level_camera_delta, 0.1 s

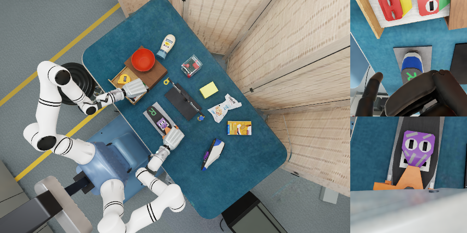R -36 1124 -55, -36 89 30, 64 0 77, 18, tips -30 85 133, -35 118 132, -30 80 72, -46 83 66, -64 89 60. L -204 1082 159, 21 87 -45, 84 7 54, 82, tips 36 54 139, 38 149 136, 32 81 71, 49 85 65, 65 90 57. Camera 1235, -1 100 4, 100 1 0

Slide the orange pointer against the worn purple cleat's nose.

R498500502500500500482i500500500m500500500 L500500500500500500506t500500500i500500500r500500500
